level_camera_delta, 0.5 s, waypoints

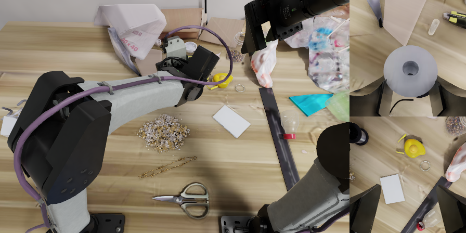R 226 291 393, -33 76 56, 85 -1 52, 86. L -13 446 402, -36 44 83, 91 -2 40, 50. Camera 554, 0 88 48, 100 0 0

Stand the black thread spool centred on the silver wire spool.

R500500500500500500501 L512497507518503511479
